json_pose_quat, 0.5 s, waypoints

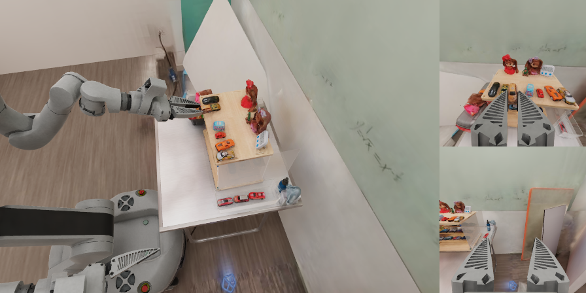R 338 -274 313, 93 -4 -37, -3 -100 1, 119. L 520 239 310, 87 11 -47, 12 -99 0, 25. Camera 482 -331 963, 11 52 -85, 98 -21 0
{"right": {"position": [0.338, -0.274, 0.313], "rotation": [0.014, 0.828, -0.010, 0.561], "gripper": 0.119}, "left": {"position": [0.520, 0.239, 0.310], "rotation": [0.032, -0.857, -0.050, -0.512], "gripper": 0.025}}

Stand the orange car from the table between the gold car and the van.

{"left": {"position": [0.570, 0.230, 0.289], "rotation": [0.008, -0.857, -0.017, -0.515], "gripper": 0.013}}
